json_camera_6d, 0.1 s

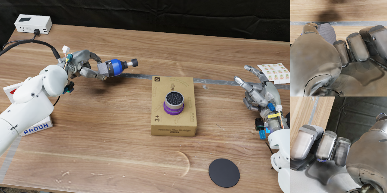R 299 -61 933, -82 -49 30, -51 38 -77, 95, tips -55 -115 232, -54 -227 230, -13 -144 130, 6 -146 130, 25 -150 123. L -151 -84 1017, 47 39 79, -36 -74 57, 48, tips -40 135 237, -41 193 237, -12 143 138, 9 144 134, 28 149 125. Camera 849, 0 -60 -80
{"right": {"position": [0.299, -0.061, 0.933], "rotation": [-0.263, 0.783, 0.564, -0.512, 0.382, -0.769], "gripper": 0.095, "thumb": [-0.055, -0.115, 0.232], "index": [-0.054, -0.227, 0.230], "middle": [-0.013, -0.144, 0.130], "ring": [0.006, -0.146, 0.130], "little": [0.025, -0.150, 0.123]}, "left": {"position": [-0.151, -0.084, 1.017], "rotation": [-0.807, 0.552, 0.209, -0.356, -0.738, 0.573], "gripper": 0.048, "thumb": [-0.040, 0.135, 0.237], "index": [-0.041, 0.193, 0.237], "middle": [-0.012, 0.143, 0.138], "ring": [0.009, 0.144, 0.134], "little": [0.028, 0.149, 0.125]}}

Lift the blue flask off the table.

{"right": {"position": [0.299, -0.061, 0.933], "rotation": [-0.263, 0.783, 0.564, -0.512, 0.382, -0.769], "gripper": 0.095, "thumb": [-0.055, -0.115, 0.232], "index": [-0.054, -0.227, 0.230], "middle": [-0.013, -0.144, 0.130], "ring": [0.006, -0.146, 0.130], "little": [0.025, -0.150, 0.123]}, "left": {"position": [-0.152, -0.087, 1.009], "rotation": [-0.807, 0.551, 0.214, -0.355, -0.741, 0.569], "gripper": 0.000, "thumb": [-0.040, 0.135, 0.237], "index": [-0.040, 0.193, 0.237], "middle": [-0.012, 0.143, 0.138], "ring": [0.009, 0.144, 0.134], "little": [0.028, 0.149, 0.125]}}
